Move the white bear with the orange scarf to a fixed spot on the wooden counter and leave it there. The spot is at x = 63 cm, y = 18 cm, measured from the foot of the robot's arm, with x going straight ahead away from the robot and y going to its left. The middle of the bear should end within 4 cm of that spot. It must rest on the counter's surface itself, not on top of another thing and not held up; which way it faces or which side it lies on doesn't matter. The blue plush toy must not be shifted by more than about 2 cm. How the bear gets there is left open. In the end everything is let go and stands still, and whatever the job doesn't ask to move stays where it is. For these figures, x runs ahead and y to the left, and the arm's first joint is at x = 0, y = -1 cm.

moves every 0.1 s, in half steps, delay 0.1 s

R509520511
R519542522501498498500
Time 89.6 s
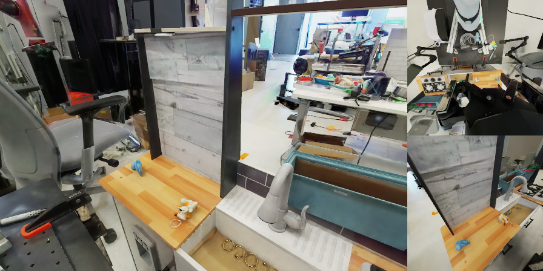C528 R442484295492600496425497566089e376414201

R531570538502496499500
R540590549502494499500
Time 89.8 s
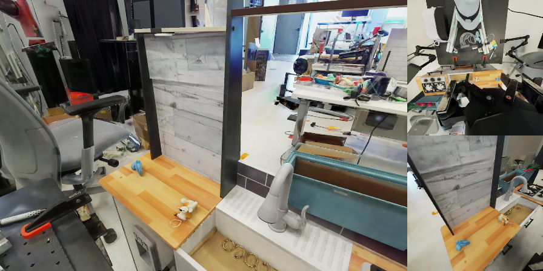C528 R443487296492600497425496566089e377413202

R548610559503490497500
R554622565503488497500
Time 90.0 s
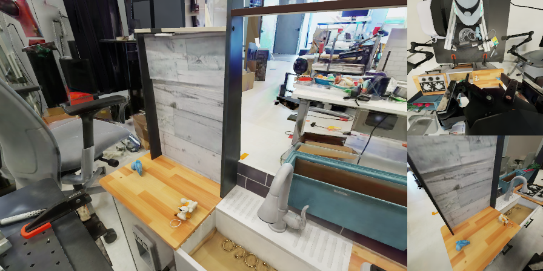C528 R445491298493600498425496566089e379412204

R561634573504486495500
R565644578504484495500
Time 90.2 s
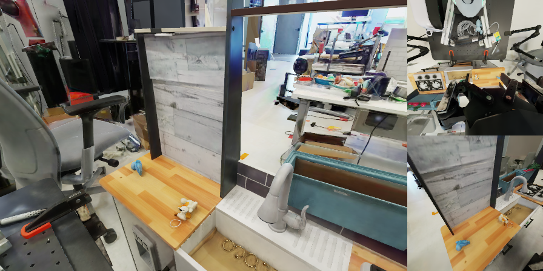C528 R450502304494600499423496564089e384408210

R569650581504482495500
R572654583502482494500
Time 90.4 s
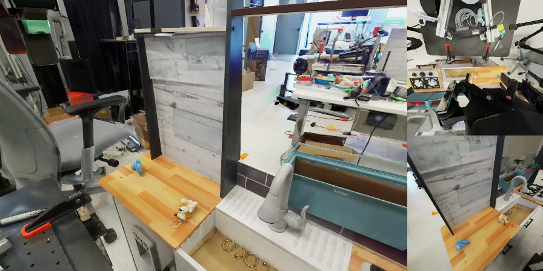C528 R454513310496600501421496562089e391404218

R574654583502480494500
R576654586502480492500
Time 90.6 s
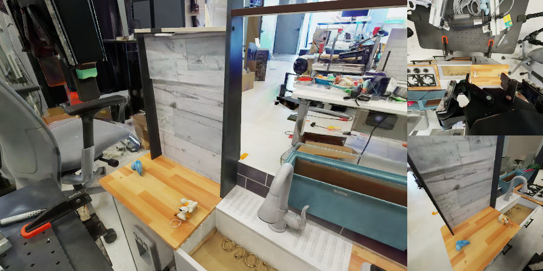C528 R457521314497600502420496560089e396402225

R579652590504480493500
R582654592504482493500
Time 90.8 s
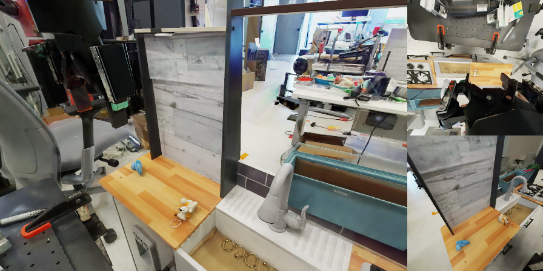C528 R463535320499600503417498555089e408402239

R582656592505482495500
R584658592505482495500
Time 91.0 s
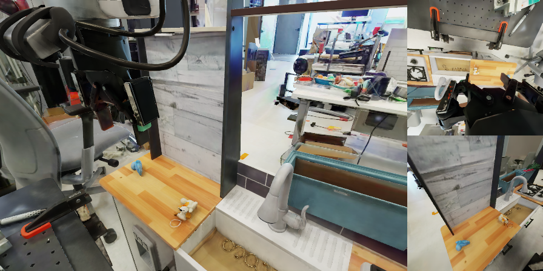C528 R467546326501600505415498552089e417404250

R581662589505484495500
R580666585504484495500
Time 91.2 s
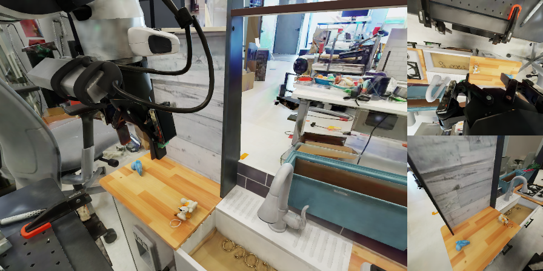C528 R471554330501600506413498550089e424407258

R570662576504486495500
R560656567504486495500
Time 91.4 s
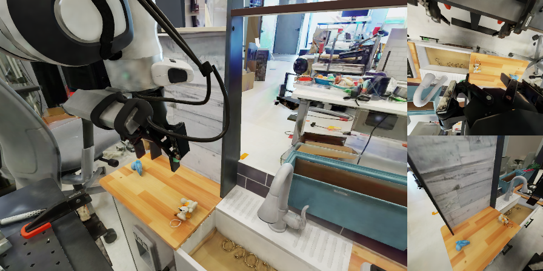C528 R476568337502600507411499546089e434416270

R549640555504490495500
R539626546504492495500
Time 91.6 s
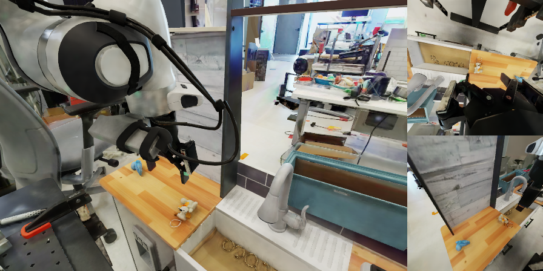C528 R480580340502600508411499545089e441425277

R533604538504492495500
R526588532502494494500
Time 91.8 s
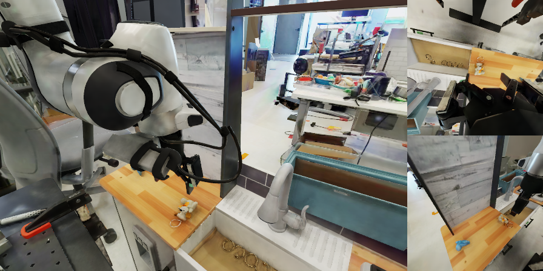C528 R481587342502600508410498544089e444430282

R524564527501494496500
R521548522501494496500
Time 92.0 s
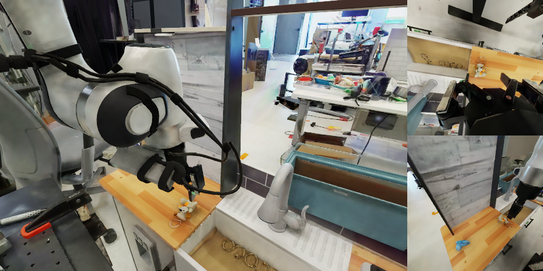C528 R482596343502600508410498544089e447437286

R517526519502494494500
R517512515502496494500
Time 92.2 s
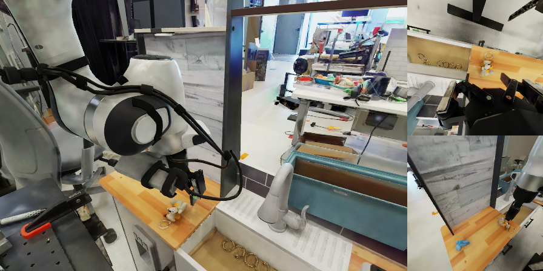C528 R483599344502600508410498543089e449441288

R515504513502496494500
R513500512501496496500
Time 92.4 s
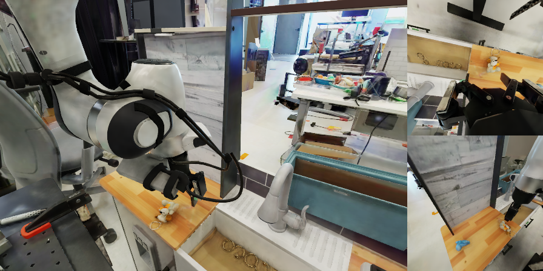C528 R483600345503600508410499543089e449442288

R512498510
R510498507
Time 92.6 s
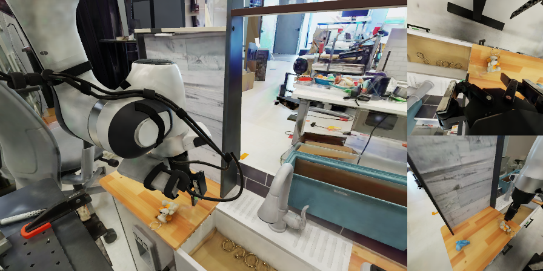C528 R483600345503600508410499543089e449442289

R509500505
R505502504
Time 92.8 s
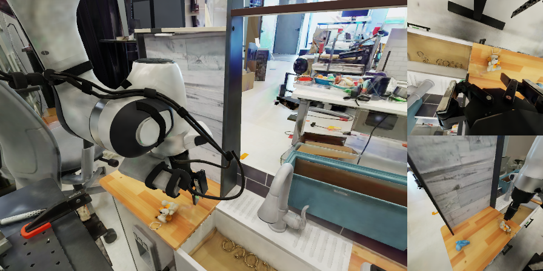C528 R484600346503600509410499543089e449442289

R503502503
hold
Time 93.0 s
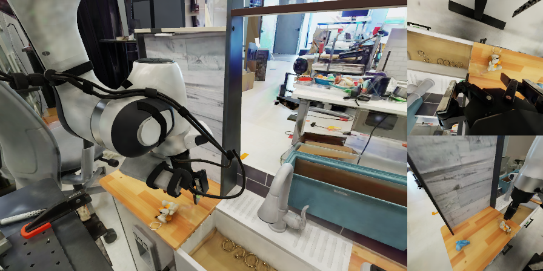C528 R484600346504600509409500542089e449442289

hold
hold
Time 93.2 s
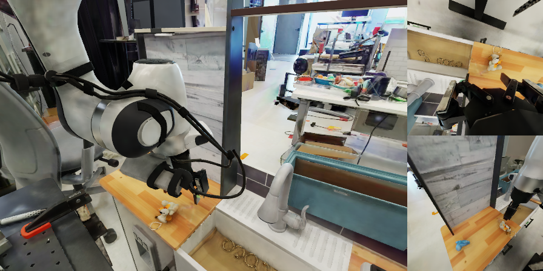C528 R484600346504600509409500542089e449442289

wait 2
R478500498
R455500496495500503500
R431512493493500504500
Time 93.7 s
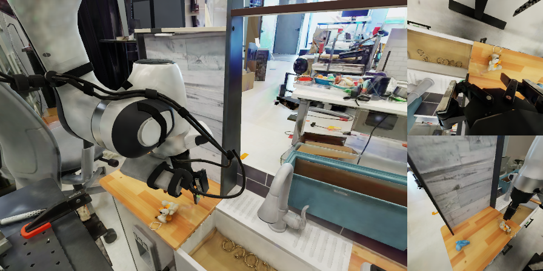C528 R484601347504600509409500541089e448442289

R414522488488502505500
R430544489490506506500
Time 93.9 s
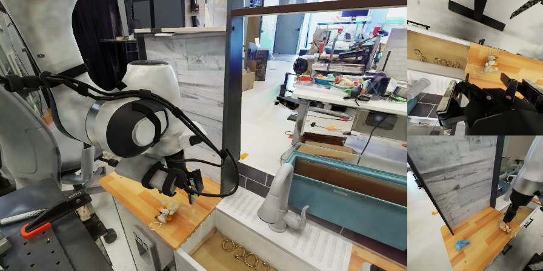C528 R479602347503600508408500539089e447443291

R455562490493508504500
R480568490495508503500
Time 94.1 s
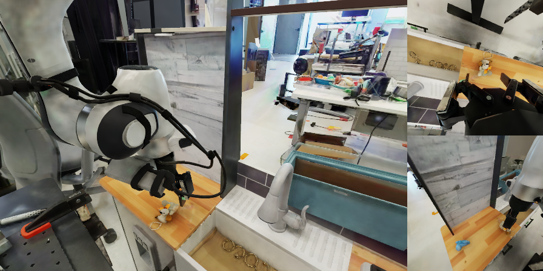C528 R474605347502600505408500538089e444444293

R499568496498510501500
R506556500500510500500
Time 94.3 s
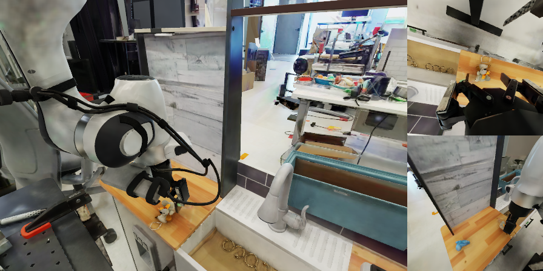C528 R472609345502600504407500538089e444447295

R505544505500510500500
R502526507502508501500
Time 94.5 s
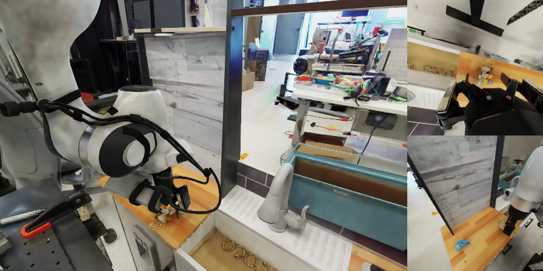C528 R472614345502600503408500538089e445451297

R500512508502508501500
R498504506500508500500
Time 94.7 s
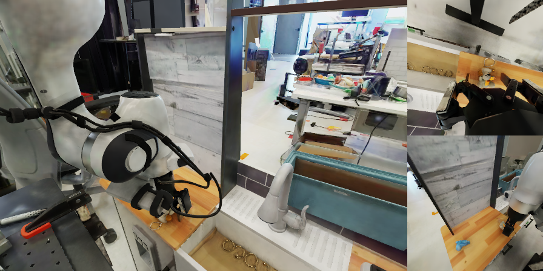C528 R473616345502600503408500538089e446453297

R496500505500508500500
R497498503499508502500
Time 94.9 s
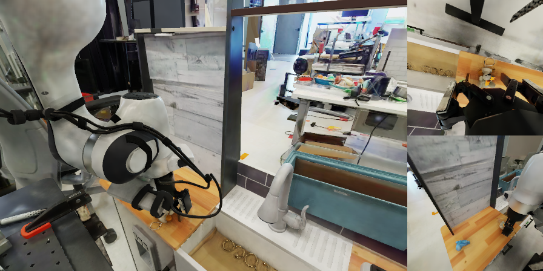C528 R473616345502600504408500538089e446453298

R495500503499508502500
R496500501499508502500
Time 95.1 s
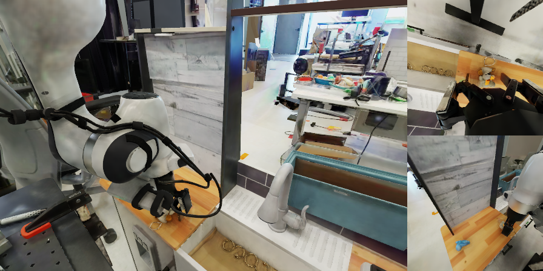C528 R473616346502600504408501539089e446453298

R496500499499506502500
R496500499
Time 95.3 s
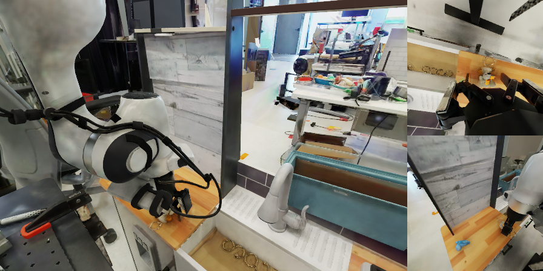C528 R473616346502600504408500540089e446453298

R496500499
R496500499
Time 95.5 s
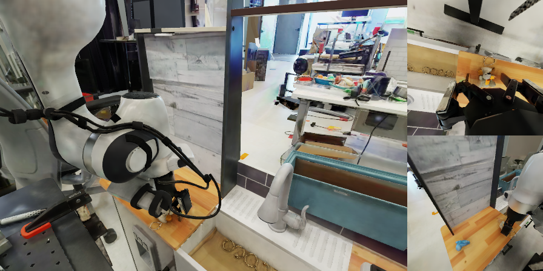C528 R473616346502600504409500541089e446453298

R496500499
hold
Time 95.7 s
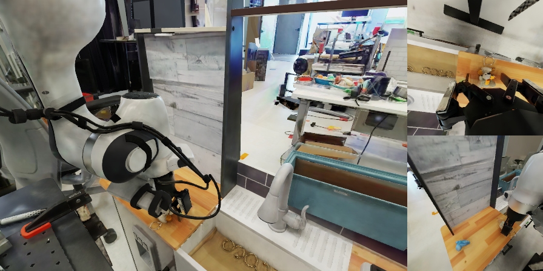C528 R473616346502600504409500542089e446453298

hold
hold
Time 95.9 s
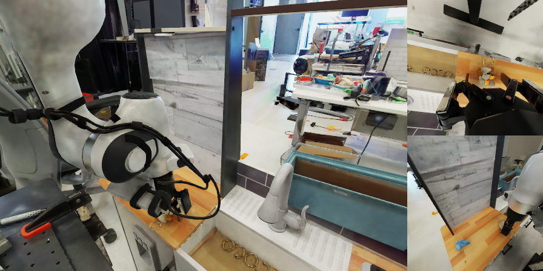C528 R473616346502600504409500542089e446453298

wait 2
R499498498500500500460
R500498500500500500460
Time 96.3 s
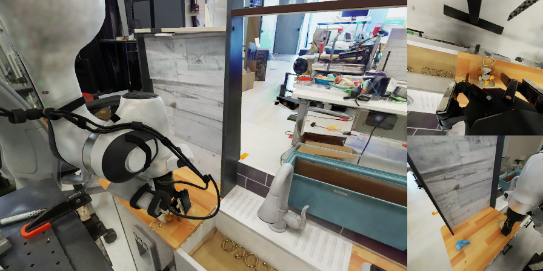C528 R472616346502600504409500542088e446453298

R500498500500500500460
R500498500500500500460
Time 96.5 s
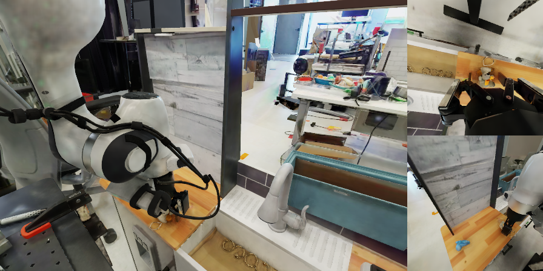C528 R472616346502600504409500542072e446453298

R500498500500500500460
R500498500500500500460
